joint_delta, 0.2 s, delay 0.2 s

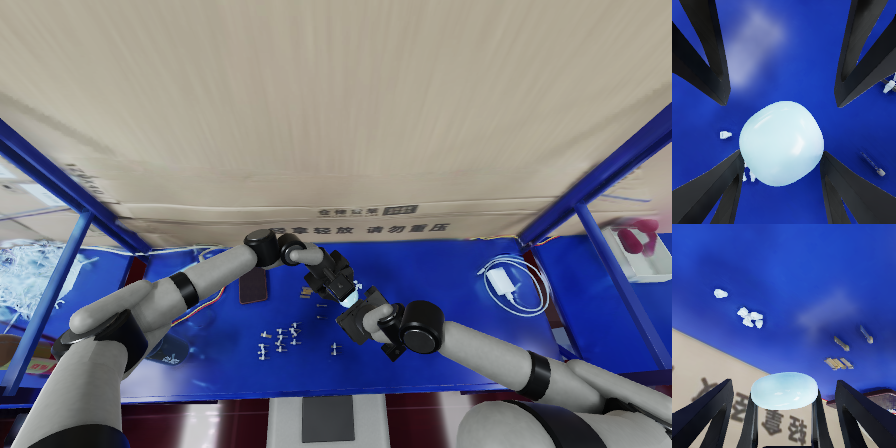R joints -18 67 -50 -149 -115 -54 -45, 327 -81 98, 51 17 -84, -60 77 -20, 65. L joints -47 29 -66 -85 -5 -21 -66, 366 -52 87, -36 -50 -79, -60 77 -21, 48. Camera 139 -16 800, 51 -3 -86, -3 -100 1

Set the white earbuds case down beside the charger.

R494477498519498494502501 L500500500500499500500490
